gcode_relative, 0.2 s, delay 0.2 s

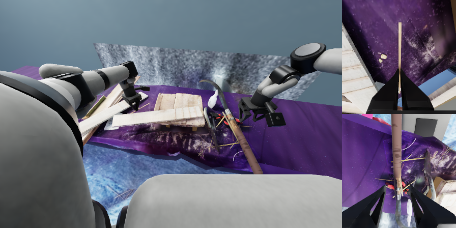R 401 -253 128, -2 1 -100, -5 100 1, 55. L 560 265 41, -16 -13 -98, -70 -68 20, 3. Base. Camera 64 62 504, 70 1 -71, 0 -100 -1

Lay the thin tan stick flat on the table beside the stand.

T1 G91 G1 X0.0 Y0.0 Z0.0 A0.0 B0.0 C0.0 S56.0
T2 G91 G1 X-3.5 Y2.8 Z-9.5 A0.8 B-0.4 C0.4 S0.0
